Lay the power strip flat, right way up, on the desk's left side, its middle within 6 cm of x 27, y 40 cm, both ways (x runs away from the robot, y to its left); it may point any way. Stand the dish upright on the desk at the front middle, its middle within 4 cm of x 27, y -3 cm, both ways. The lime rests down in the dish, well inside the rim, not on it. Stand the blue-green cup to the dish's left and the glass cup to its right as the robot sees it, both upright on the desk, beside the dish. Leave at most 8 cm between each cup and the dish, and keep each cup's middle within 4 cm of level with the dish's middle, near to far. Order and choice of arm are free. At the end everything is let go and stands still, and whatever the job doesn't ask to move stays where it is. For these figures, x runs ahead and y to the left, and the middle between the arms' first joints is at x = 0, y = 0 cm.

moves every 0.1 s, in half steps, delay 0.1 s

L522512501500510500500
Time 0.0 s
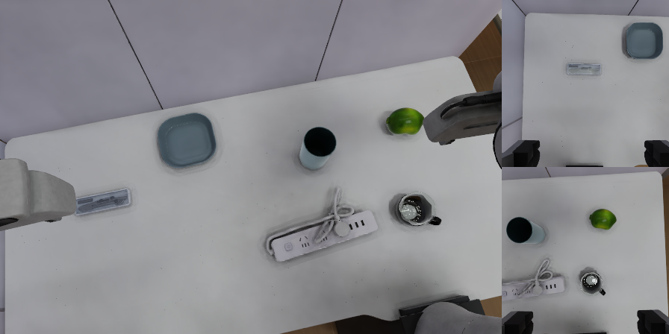C572 R586628307500600500598500518078e608541195 L421626271503600502597497524079e447540157

L543526501500520500500
L563536503500524500500
L561538502502524500500
L560536504500526500500
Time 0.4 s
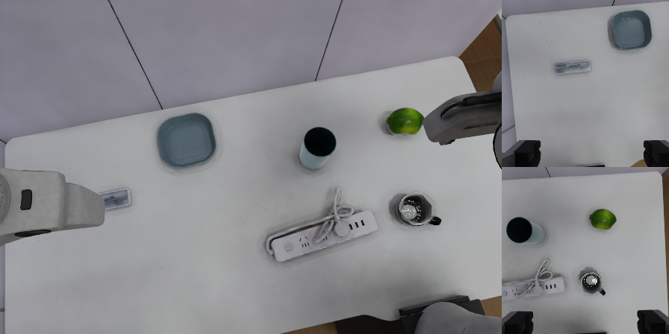C572 R586628307500600500598500518078e608541195 L432631271502600502600497508078e445540158

L561538502500526500500
L562536505500524500500
L560536504502524500500
L561536502500526500500
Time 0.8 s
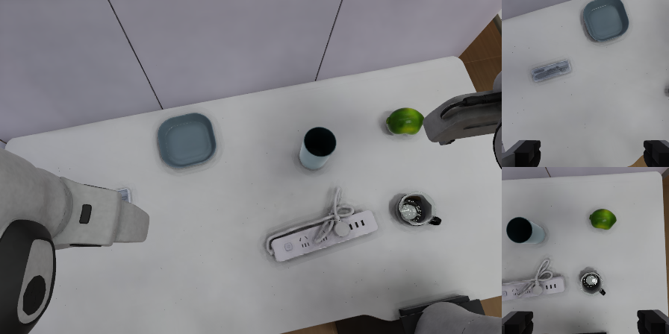C572 R586628307500600500598500518078e608541195 L444639271502600501599498489078e443538161

L561538502500526500500
L563536503500526500500
L563536503500526500500
L561536502500526500500
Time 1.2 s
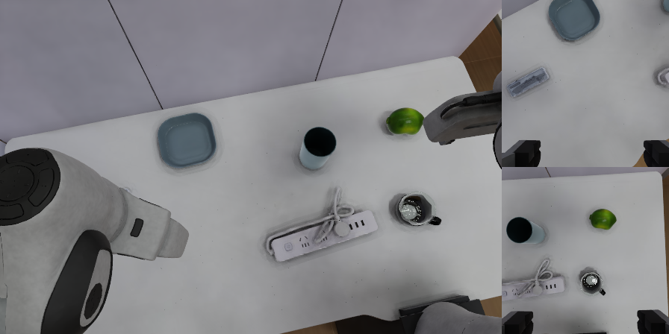C572 R586628307500600500598500518078e608541195 L457646271502600501595498469078e441536169

L560538504500524500500
L562538505500524500500
L564536505500526498500
L564536505500526498500
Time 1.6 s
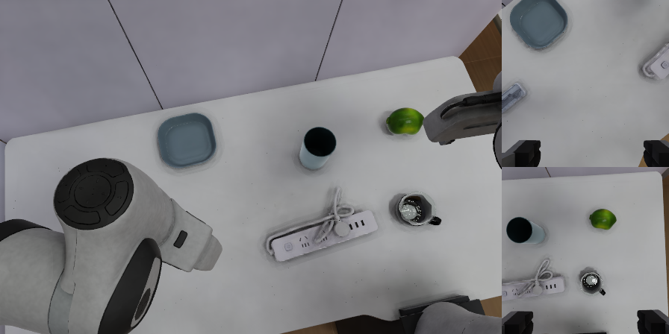C572 R586628307500600500598500518078e608541195 L469654271502600500588499452078e442534179

L561536502500526500500
L561536502500526500500
L562536505500524500500
L562536505500524500500
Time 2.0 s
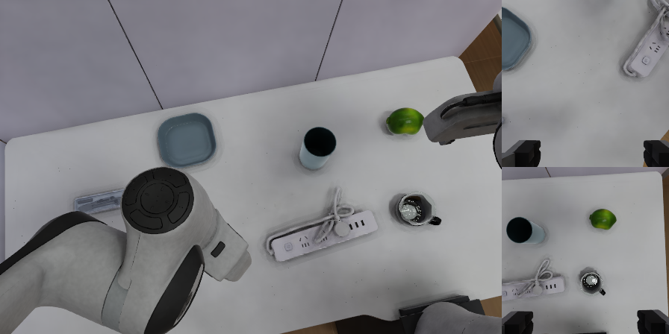C572 R586628307500600500598500518078e608541195 L482661271502600500577498436078e445533190

L562536505500526500500
L562536505500526500500
L560536504500526500500
L562538505500526502500
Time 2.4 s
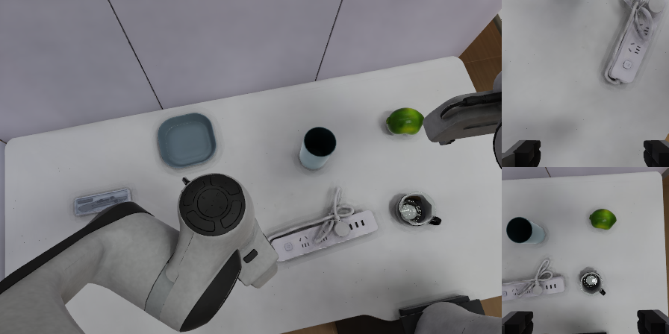C572 R586628307500600500598500518078e608541195 L495668272501600499563499422078e450535202

L563536503502526500500
L562536505502524500500
L557534502500522500500
L536522503500514502500
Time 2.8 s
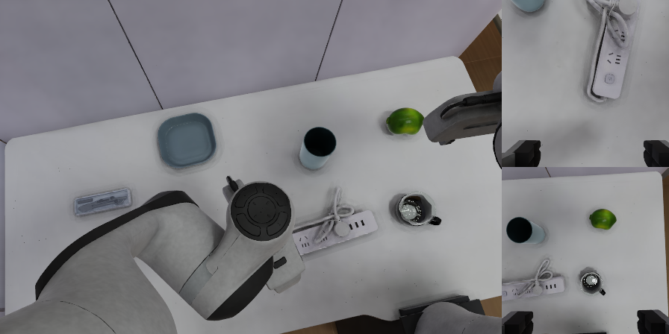C572 R586628307500600500598500518078e608541195 L507675272501600500547499412078e455538213

L532518505500512500500
L528516502500514500500
L533520501500512500500
L528518504500510500500
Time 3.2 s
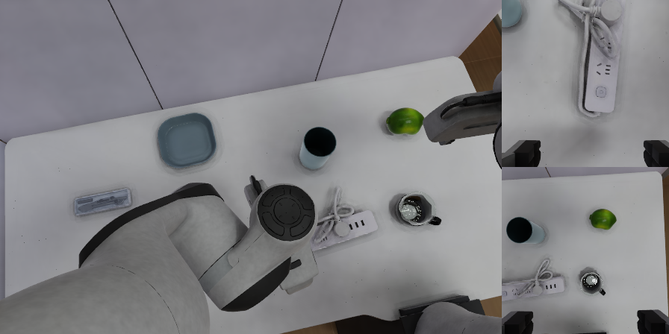C572 R586628307500600500598500518078e608541195 L513679272501600499539499408078e458540219

L516510503500506500500
L512508502500504500500
L512508502500506500500
L516508501500506500500
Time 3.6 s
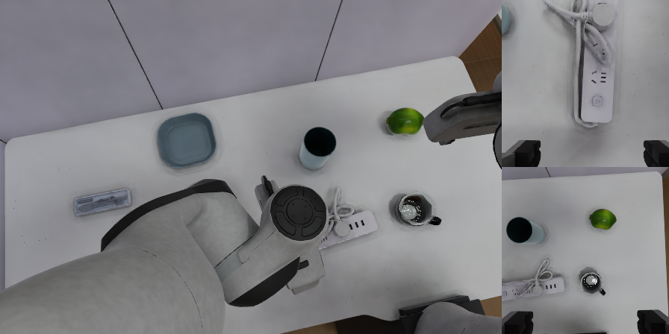C572 R586628307500600500598500518078e608541195 L516680272500600499535499406078e460542222

L514510501500506500500
L512510502
L512508502500504500500
L508506502
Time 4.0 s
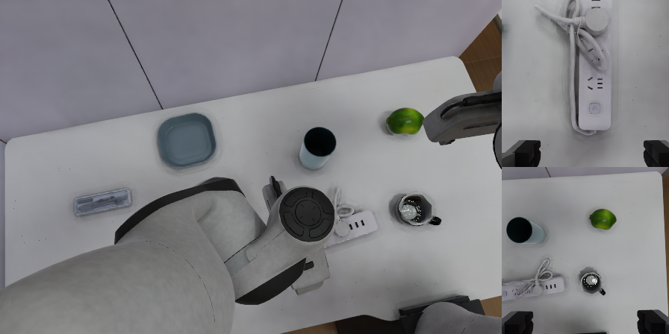C572 R586628307500600500598500518078e608541195 L518682272500600499532499405078e461543224

L504504501
hold
hold
L516526503
L532550505
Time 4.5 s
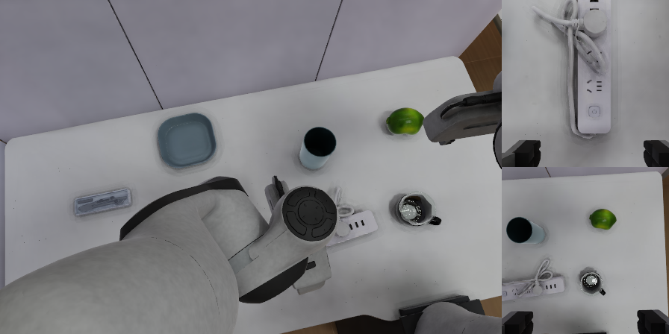C572 R586628307500600500598500518078e608541195 L519683272500600499531499405078e464546226

L540568504
L532568505
L517558506
L509558504
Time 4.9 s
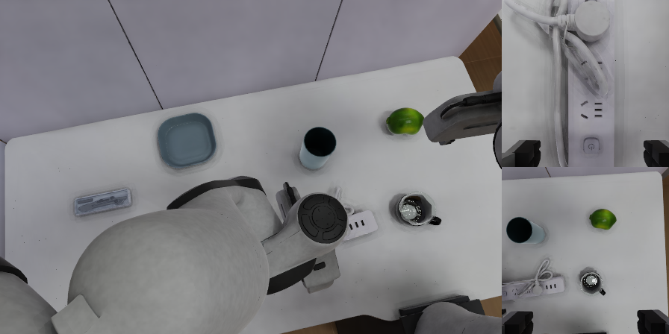C572 R586628307500600500598500518078e608541195 L525695273500600499531499405078e470552234

L504550503
L502538502
L502524502
L504518503
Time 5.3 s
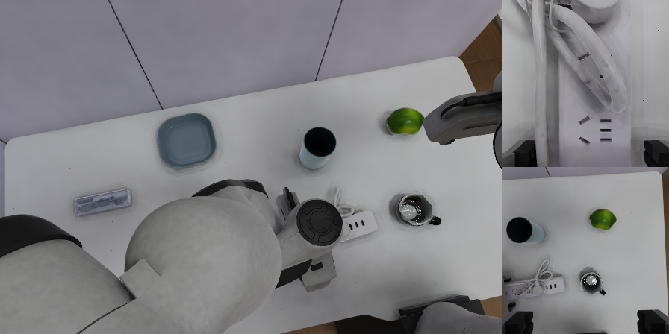C572 R586628307500600500598500518078e608541195 L526705273500600499531499405078e475559239

L502510500502500500460
L502504502502500500460
L502500500500500500460
L500500500500500500460
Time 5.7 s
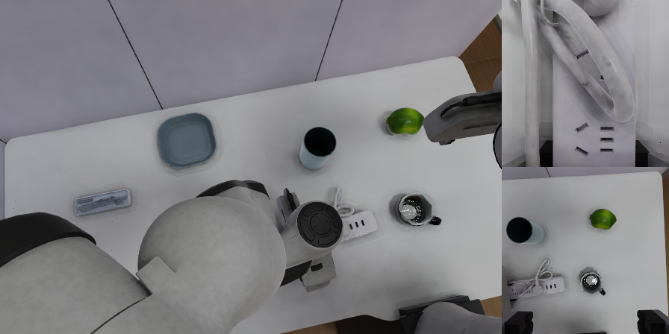C572 R586628307500600500598500518078e608541195 L526706273500600499531499405048e476560239

L500500500500500500460
L500500500500500500460
L500486500
L500474500500498500490
L496464499500482500490
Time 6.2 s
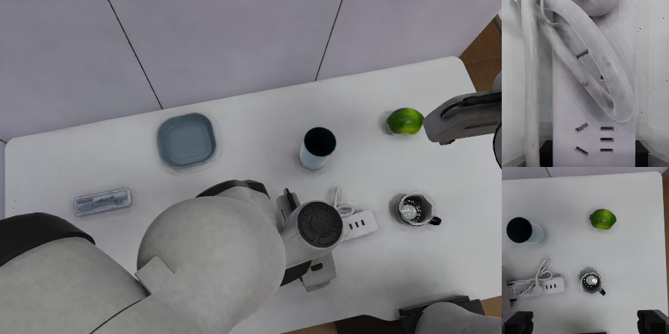C572 R586628307500600500598500518078e608541195 L526704273500600499531500405048e476559238

L491464496500466500490
L481474492500462500490
L477478491500464500490
L485488495500480500490
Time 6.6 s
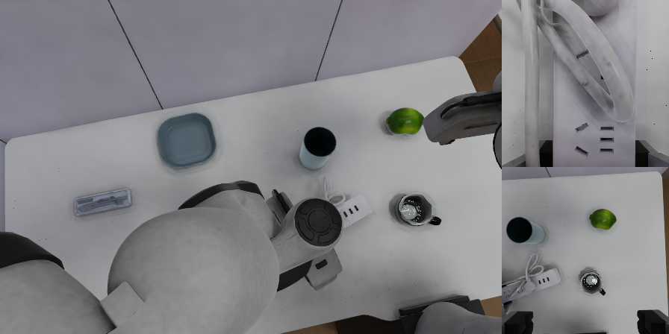C572 R586628307500600500598500518078e608541195 L523699272500600499555499416048e473554235

L496494499
hold
hold
hold
R507528497500486500460 L486488499500484498490
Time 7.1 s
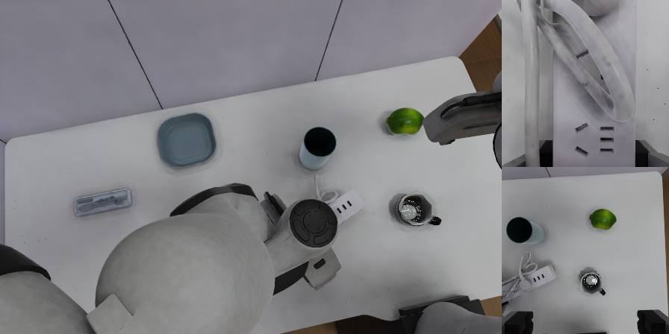C572 R586628307500600500598500518078e608541195 L522698272500600499557500418048e472553233

R512556492500472500460 L470476496500468498490
R516578491502468500469 L452474494500462500490
R515574495502468500491 L446480493500462500490
R513568495502468500510 L446494493500462500490
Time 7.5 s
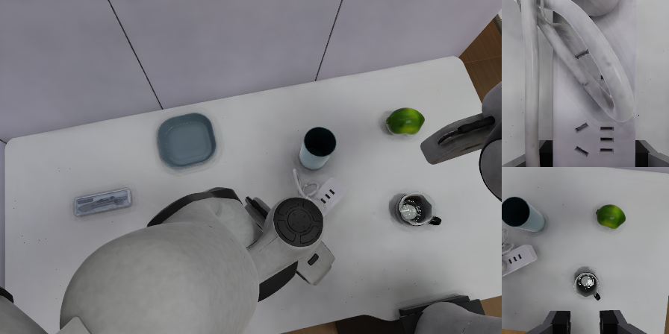C572 R589640305501600500592499539032e609539199 L514694272500600499576499435048e469549230

R515570495500468502500 L446496493502462500490
R513572495500468500500 L446496493502462500490
R515570495500468500500 L449494491500460500490
R513570495502468500500 L447498491500460500490
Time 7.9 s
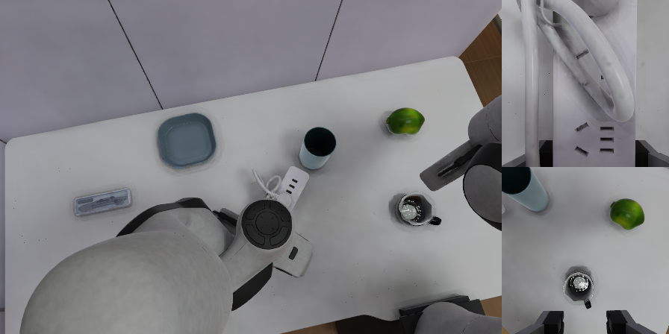C572 R591653304500600500582500557032e609537207 L504694271500600499590500457048e466547228

R516570493502468502500 L446498493500462500490
R516570493502468500500 L448496495502462498490
R515570495500468500500 L448496493502462498490
R513570495502468500500 L446496493502462500490
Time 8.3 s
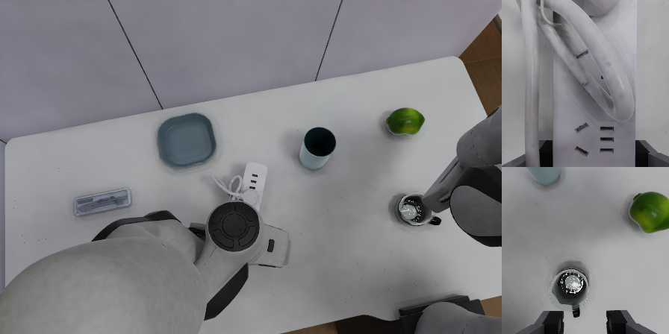C572 R594667302500600500566500575032e607535221 L493694270501600500599499484048e463545226

R515570495502468502500 L447498491500462500490
R511550496502478500500 L448496493500462500490
R506530499500488500500 L446496493500460500490
R500508502 L446498493500460500490
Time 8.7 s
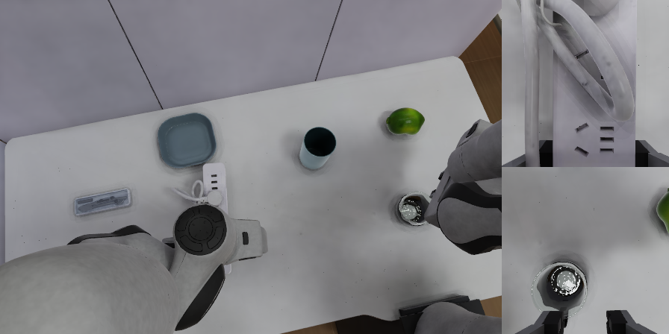C572 R597679300500600501549499587032e604535238 L481694268500600500598500517048e460544226

L448498493500462498490
L448498493500462498490
L448496493500462500490
L451496492500462500490
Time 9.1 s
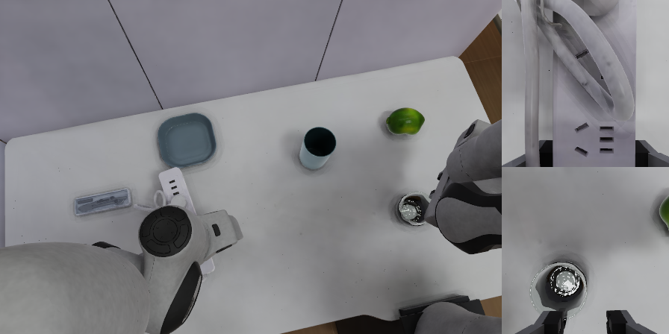C572 R597680300500600501549500587032e604535239 L470694267500600500589500545048e456543226

L451498492502462500490
L446498493502462500490
L448498493500462500490
L448496493500462500490
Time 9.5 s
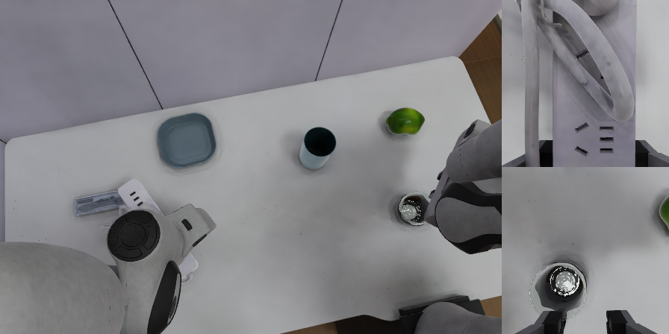C572 R597680301500600501549500587032e604535239 L459694266500600500573500569048e452542226

L448498493500462498490
L451498492500460500490
L450498494500460500490
L450498494500462500490
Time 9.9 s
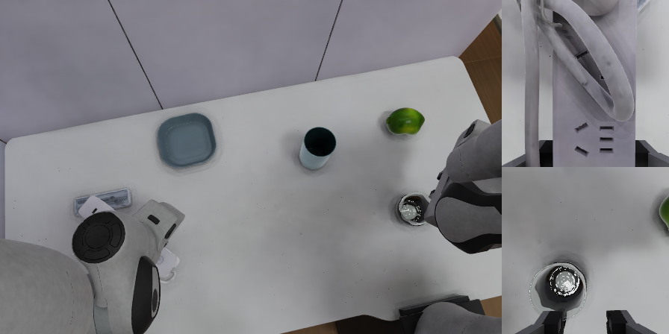C572 R597680301500600501549500587032e604535239 L448694265500600500549500587048e447542226

L449498491500462500490
L446498493502462500490
L452500494502462500490
L450504494500462498490
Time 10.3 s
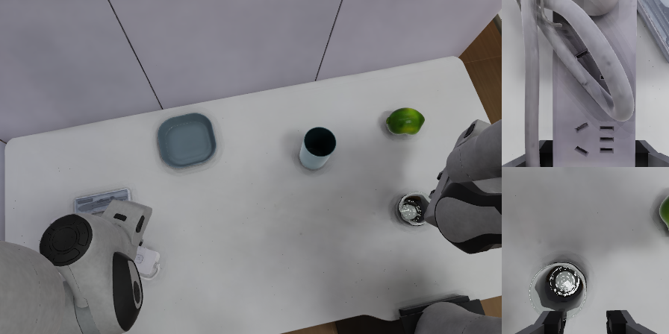C572 R597680301500600501549500587032e604535239 L437694264500600501522499597048e442542227

L448508493500462500490
L452518496500462500490
L462524498500464500490
L478518499500478500490
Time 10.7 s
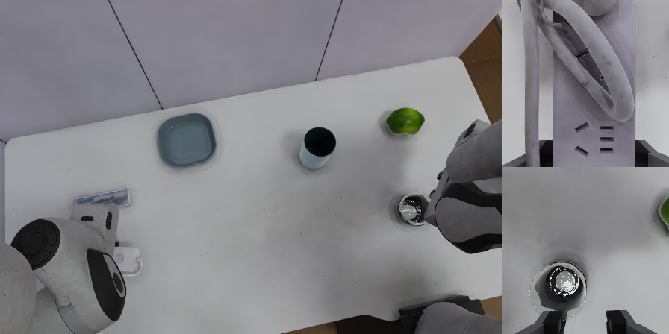C572 R597680301500600501549500587032e604535239 L427697262500600500494500600048e437544230

L485518501502482500490
L494520499502480500490
L489526496500480500490
L490518500500488500490
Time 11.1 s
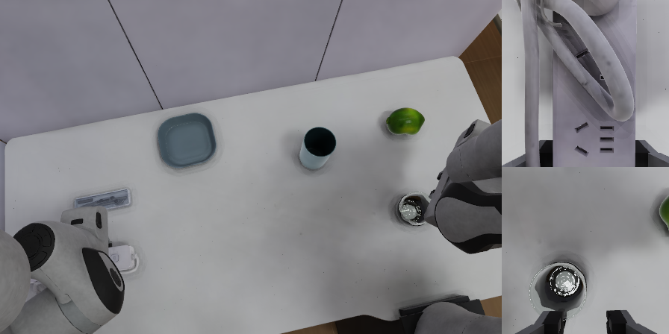C572 R597680301500600501549500587032e604535239 L424701262500600500481500598048e432547236

L501510504
L504512501
L498518498
L498512500
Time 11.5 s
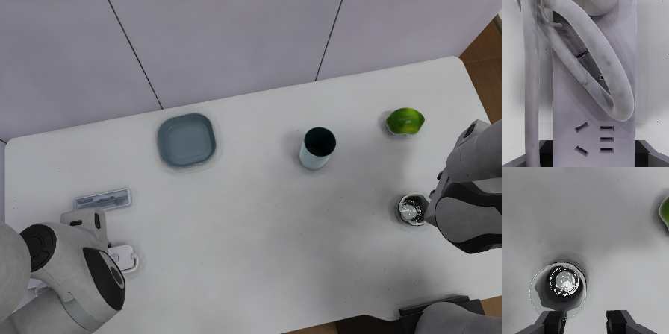C572 R597680301500600501549500587032e604535239 L424703262500600500479499598048e429550239

L500508502
L502508500
L502508500
L500506500
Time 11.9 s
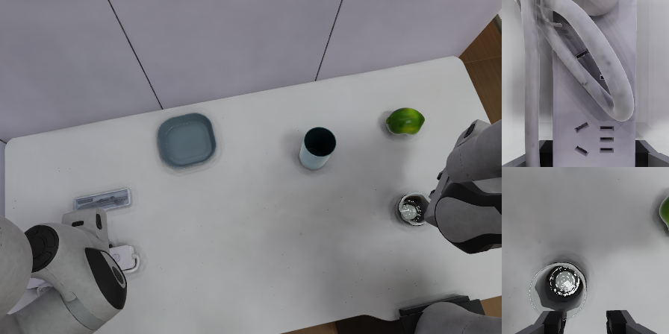C572 R597680301500600501549500587032e604535239 L424706262500600500479499598048e427552241

L500500500500498500529
L500500500500498500529
L502500500500500500529e491504502
L502500498500500500510
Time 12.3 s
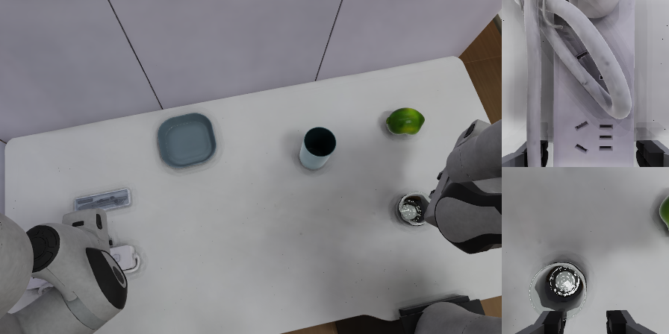C572 R597680301500600501549500587032e604535239 L423706262499600501478499598077e426553242

hold
hold
hold
hold
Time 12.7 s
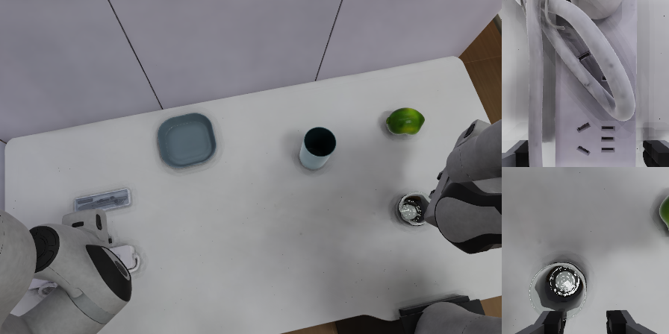C572 R597680301500600501549500587032e604535239 L424706262499600500478499598077e426553242

hold
hold
hold
hold
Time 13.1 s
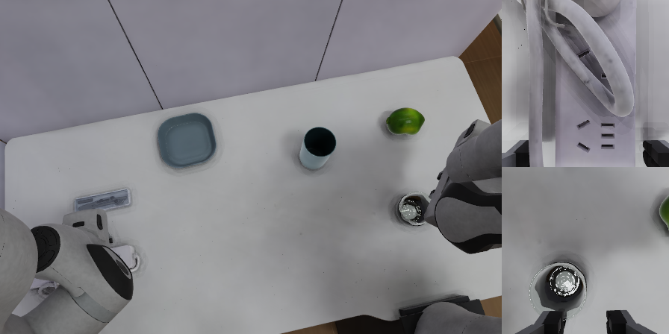C572 R597680301500600501549500587032e604535239 L424706262499600501478499598077e426553242

hold
hold
R500522502 L500472502500502500500
R500544502 L499444504500504498500
R500560502 L505428513503518496500
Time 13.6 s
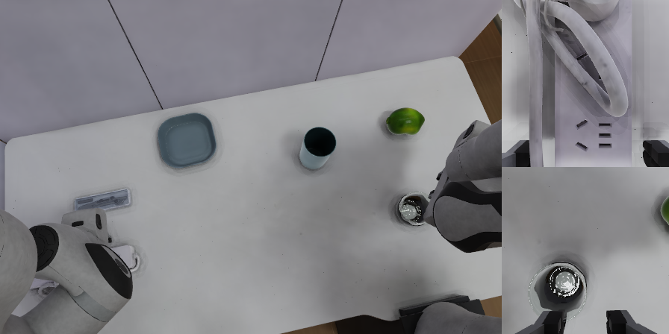C572 R597684300499600500549500587032e601537245 L423701263500600501480499598077e429550238

R498558502 L510434520507532495500
R495548503 L507462534507536495460
R502546502 L507476544507536495460
R502534502 L513484554507536493468
